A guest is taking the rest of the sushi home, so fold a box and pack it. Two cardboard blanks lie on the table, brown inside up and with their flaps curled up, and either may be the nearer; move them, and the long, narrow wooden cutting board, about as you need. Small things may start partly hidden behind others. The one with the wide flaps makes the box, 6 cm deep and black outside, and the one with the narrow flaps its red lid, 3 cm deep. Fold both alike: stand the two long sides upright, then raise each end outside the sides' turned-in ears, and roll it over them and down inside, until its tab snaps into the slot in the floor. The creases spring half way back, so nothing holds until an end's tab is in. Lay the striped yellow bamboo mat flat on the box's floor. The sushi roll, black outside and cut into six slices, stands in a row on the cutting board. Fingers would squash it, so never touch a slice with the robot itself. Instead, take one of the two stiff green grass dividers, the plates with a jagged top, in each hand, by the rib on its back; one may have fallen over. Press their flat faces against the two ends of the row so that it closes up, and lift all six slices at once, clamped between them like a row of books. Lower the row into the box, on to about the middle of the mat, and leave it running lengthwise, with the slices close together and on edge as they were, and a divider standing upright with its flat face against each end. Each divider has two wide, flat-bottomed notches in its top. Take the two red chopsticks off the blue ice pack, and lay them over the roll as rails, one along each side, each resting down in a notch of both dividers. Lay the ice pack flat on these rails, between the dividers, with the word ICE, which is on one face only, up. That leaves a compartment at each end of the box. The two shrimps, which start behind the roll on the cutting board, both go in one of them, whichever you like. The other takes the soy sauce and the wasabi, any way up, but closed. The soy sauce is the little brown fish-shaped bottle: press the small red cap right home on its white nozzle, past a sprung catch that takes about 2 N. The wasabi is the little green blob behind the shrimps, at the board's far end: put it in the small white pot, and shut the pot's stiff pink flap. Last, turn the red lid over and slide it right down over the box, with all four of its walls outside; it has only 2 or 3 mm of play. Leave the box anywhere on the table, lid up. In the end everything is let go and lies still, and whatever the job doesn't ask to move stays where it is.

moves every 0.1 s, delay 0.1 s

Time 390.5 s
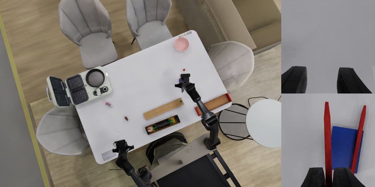C581 R580847326497593538599499511006 L463833207495593537599499516025

R478498462499475499500
R476499463500474499500
R475498463501474500500
R475498463501474500500
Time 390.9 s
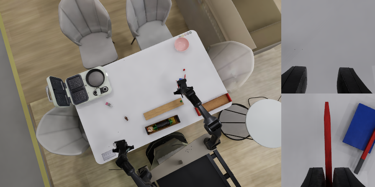C581 R574846314490594533593497536006 L463833207495593537599499516025

R475499462500474501500
R475500462500474501500
R475501461500474500500
R475501461499474500500
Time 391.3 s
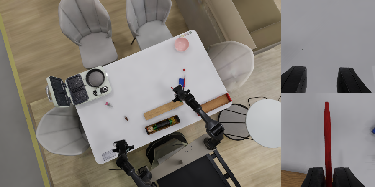C581 R568845302482594529580496560006 L463833207495593537599499516025

R475502460499475500500
R476503460499475501500
R476503459498475501500
R476503459498475501500
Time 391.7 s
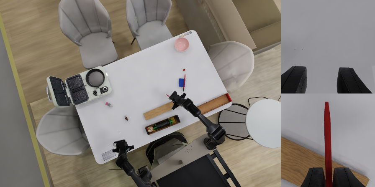C581 R562845290476594523560496580006 L463833207495593537599499516025

R476503459498475500500
R476504458498475500500
R477505456497475499500
R478506455497475499500
